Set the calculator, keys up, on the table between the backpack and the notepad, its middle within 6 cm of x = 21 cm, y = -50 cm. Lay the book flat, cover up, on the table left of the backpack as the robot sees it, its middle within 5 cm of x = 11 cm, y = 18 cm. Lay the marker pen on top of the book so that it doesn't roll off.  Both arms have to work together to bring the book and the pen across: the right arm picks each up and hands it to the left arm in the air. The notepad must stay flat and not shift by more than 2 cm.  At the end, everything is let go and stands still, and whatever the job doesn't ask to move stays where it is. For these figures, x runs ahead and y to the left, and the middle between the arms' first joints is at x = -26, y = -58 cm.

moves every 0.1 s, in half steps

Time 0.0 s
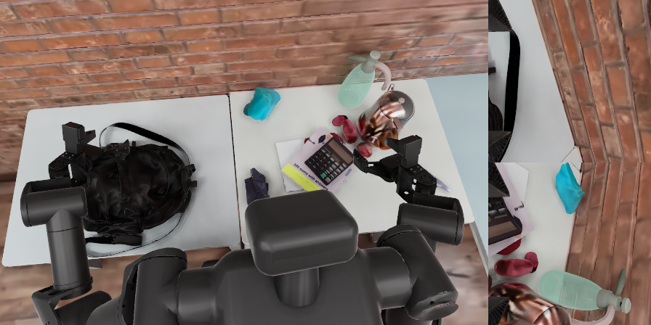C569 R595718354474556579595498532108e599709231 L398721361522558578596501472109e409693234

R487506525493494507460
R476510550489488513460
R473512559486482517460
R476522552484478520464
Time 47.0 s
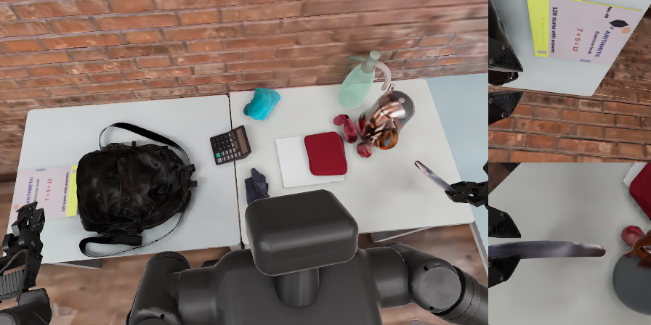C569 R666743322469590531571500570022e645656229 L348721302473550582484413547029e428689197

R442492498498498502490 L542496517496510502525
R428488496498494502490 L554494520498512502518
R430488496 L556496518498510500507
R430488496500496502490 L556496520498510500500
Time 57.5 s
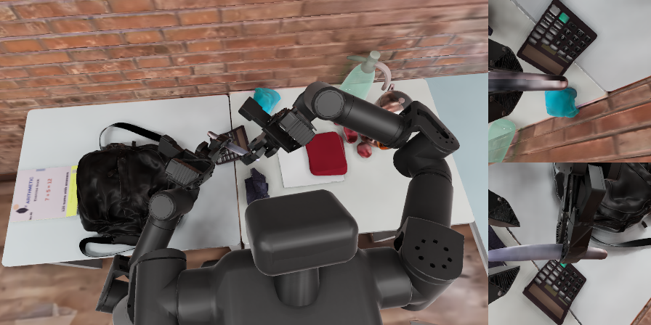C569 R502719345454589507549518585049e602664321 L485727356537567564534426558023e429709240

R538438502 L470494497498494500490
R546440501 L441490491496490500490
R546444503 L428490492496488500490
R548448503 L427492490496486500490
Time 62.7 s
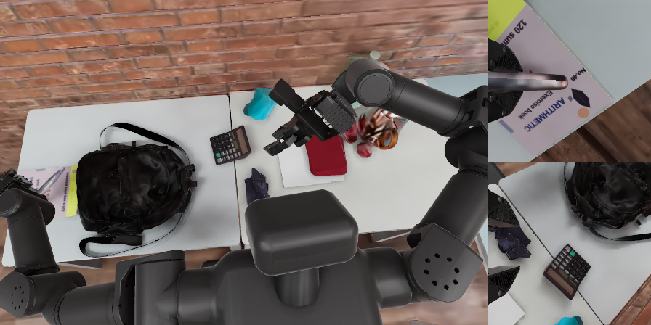C569 R518701345454589508549517585049e618642317 L324757319474595519422468554023e397678246

L488530497
L486530496500498500490
L489532493498496500490
L492526495
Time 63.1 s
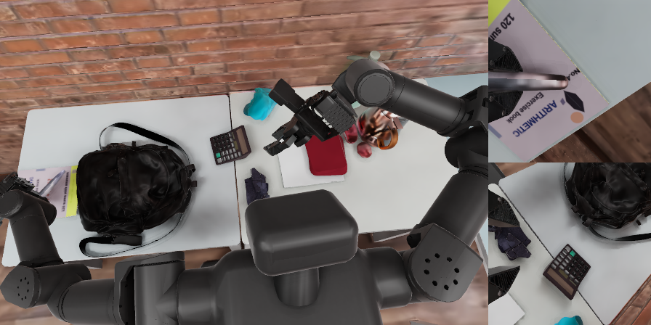C569 R518701345454589508549517585049e618642317 L321763318474595518421468553023e399680251

Re502490498 L494520497498496498490
Re502488498 L494516497
L496514500
L494514497
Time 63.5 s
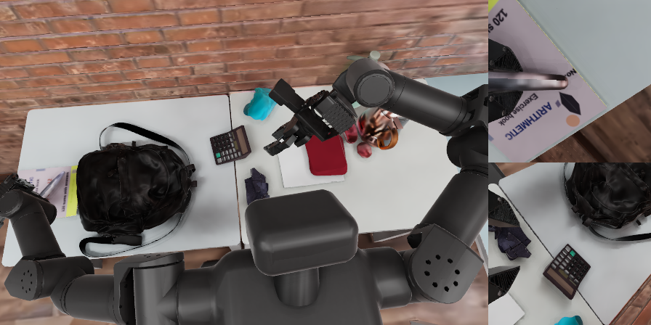C569 R518701345454589508549517585049e618641317 L320766318474595517420469552023e399680255

L496516498
L496514498
L498508498
L500504498
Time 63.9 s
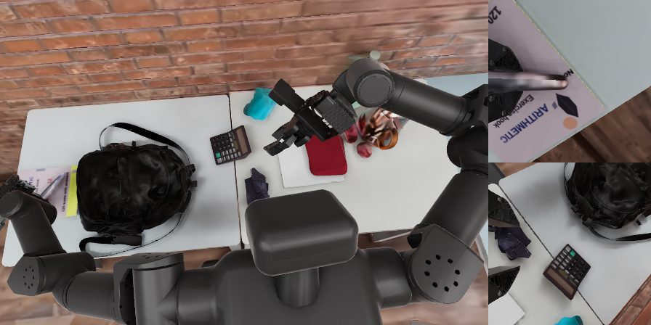C569 R518701345454589508549517585049e618640317 L319768318474595517420469552023e400680257

hold
hold
L500502498500498500519
L500502498500498500519
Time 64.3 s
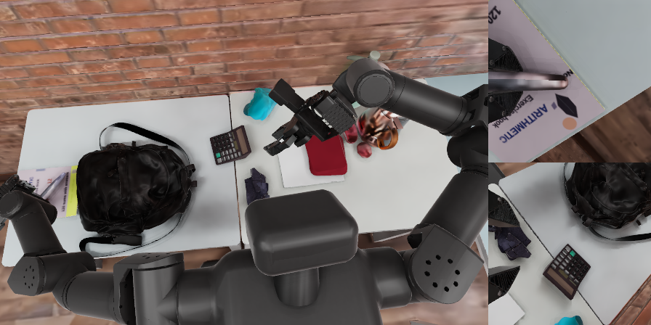C569 R518701345454589508549517585049e619640316 L319768317474595517420469551024e400680257

L500502500500500500516
L500500500500500500507
hold
hold
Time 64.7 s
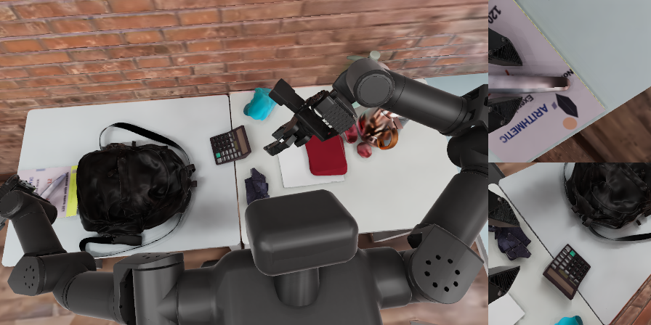C569 R518701345454589508549517585049e619640316 L319768318474595517420469551040e400680256

hold
hold
L511460491
L522422484
L520400482
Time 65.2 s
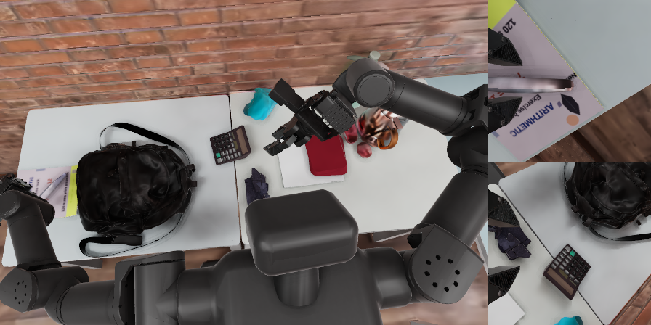C569 R518701345454588508549517585049e619640316 L322758316475595517419470550040e398678247

L524404481
L524402481
L522402482e495480453
L513440489e499492476
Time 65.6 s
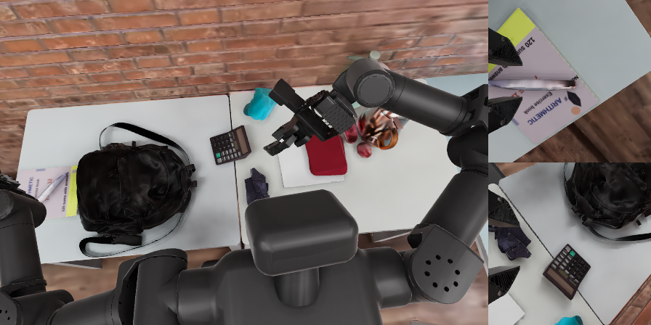C569 R518701345454588508549517585049e619640316 L327739312474595517420469551040e395673236

L502482498
hold
hold
hold
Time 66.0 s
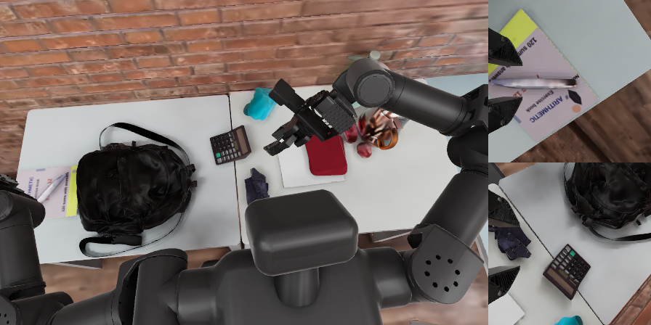C569 R518701345454588508549517585049e619640316 L327738312474595517420469551040e395673235

hold
hold
hold
hold
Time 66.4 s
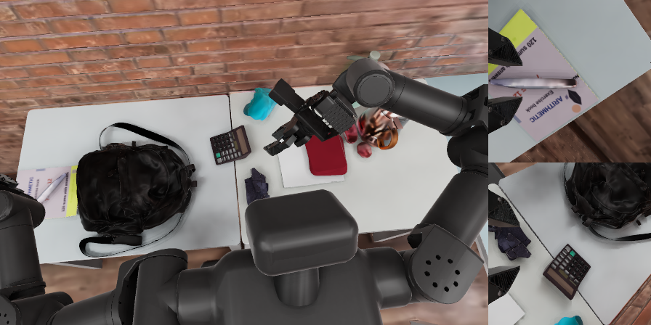C569 R518701345454588508549517585049e619640316 L327739312474595517420469551040e395673235

hold
hold
hold
hold
